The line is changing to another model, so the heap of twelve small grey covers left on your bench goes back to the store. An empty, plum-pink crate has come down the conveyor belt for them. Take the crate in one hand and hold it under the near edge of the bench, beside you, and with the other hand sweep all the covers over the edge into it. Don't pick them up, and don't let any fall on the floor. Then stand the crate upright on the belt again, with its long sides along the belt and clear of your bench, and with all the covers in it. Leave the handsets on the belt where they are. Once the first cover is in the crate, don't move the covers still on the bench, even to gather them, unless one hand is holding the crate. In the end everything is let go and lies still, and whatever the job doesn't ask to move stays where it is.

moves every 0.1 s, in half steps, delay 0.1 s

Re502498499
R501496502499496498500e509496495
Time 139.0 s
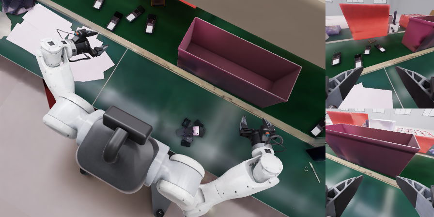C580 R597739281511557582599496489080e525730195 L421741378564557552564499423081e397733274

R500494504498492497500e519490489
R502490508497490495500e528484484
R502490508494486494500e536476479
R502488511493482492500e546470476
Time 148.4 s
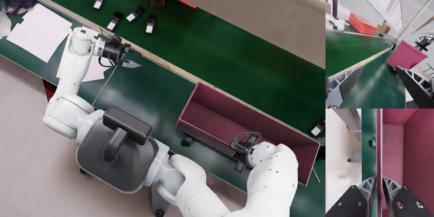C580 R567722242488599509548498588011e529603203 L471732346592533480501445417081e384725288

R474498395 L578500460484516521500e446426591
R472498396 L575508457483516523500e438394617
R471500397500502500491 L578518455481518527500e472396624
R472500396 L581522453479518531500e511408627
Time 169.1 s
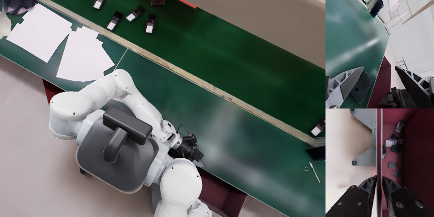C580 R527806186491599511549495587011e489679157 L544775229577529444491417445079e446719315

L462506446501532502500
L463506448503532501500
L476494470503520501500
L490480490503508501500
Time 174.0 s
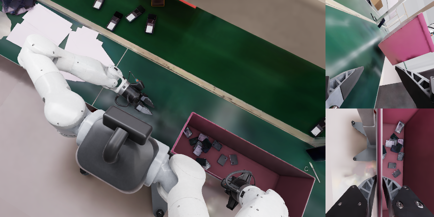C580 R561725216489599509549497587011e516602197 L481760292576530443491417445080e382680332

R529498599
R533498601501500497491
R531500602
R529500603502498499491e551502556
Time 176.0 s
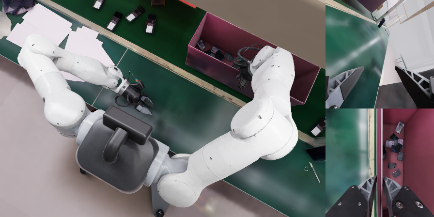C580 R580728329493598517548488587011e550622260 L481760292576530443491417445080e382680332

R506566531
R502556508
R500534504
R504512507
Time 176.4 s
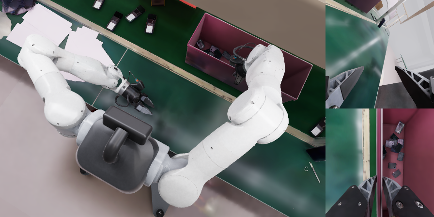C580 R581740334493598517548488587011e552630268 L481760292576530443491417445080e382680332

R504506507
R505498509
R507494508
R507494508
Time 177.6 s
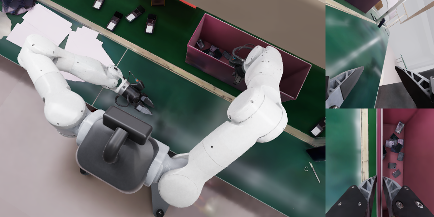C580 R581742335494598518548487587011e552632269 L481760292576530443491417445080e382680332

R500498500500500500525
R498500497498500501518
R495508491
R497506495
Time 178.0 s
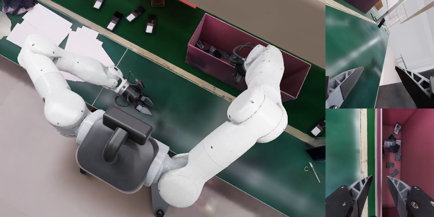C580 R582741336495598519548486587034e552631269 L481760292576530443491417445080e382680332

R497506495
R498504497
R500480496500500500540
R503456494500500500540
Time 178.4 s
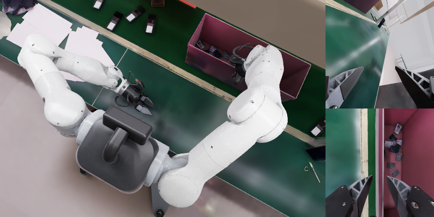C580 R581741335494598518548487587041e552631268 L481760292576530443491417445080e382680332

R509424492502500499531
R513408490502500499513
R514398492
R512398493
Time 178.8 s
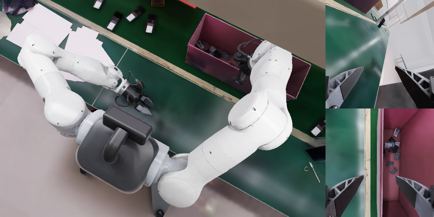C580 R582727332494598517547488587079e550624264 L481760292576530443491417445080e382680332

R510436497
R506474503
R502496499
hold
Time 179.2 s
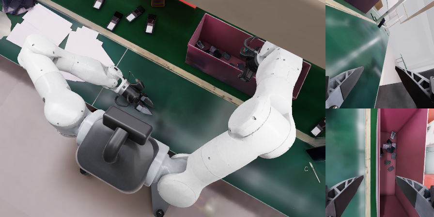C580 R583717332494598518547487587079e549620260 L481760292576530443491417445080e382680332

hold
hold
hold
hold
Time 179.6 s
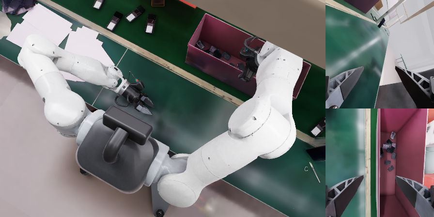C580 R583717332494598518547487587079e549619260 L481760292576530443491417445080e382680332

hold
hold
hold
hold
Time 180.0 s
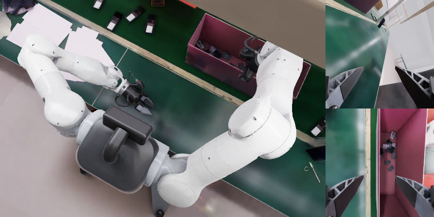C580 R583717332494598518548487587079e549619260 L481760292576530443491417445080e382680332

hold
hold
hold
hold
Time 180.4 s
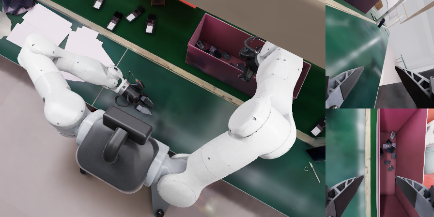C580 R583717332494598518548487587079e549619260 L481760292576530443491417445080e382680332

done
